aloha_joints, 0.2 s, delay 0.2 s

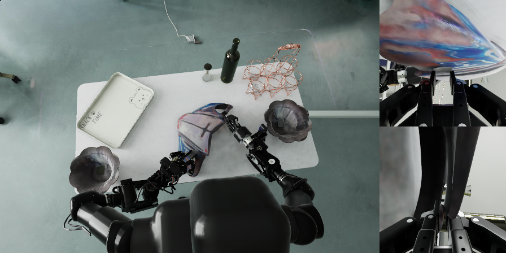R joints 18 -11 44 55 -52 5 23, 479 -146 66, 86 47 -20, 19 6 98, 10. L joints -25 32 -6 -111 130 0 29, 286 33 95, 59 -65 -48, 72 69 -5, 26. Camera 74 49 1166, 31 -1 -95, -8 -100 -1
[-0.443, 0.556, -0.102, -1.933, 2.262, 0.002, 0.505, 0.30, 0.321, -0.189, 0.769, 0.966, -0.914, 0.095, 0.396, 0.12]

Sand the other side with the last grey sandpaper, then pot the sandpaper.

[-0.392, 0.571, -0.146, -1.905, 2.237, 0.061, 0.492, 0.00, 0.318, -0.190, 0.763, 0.958, -0.914, 0.097, 0.382, 0.00]
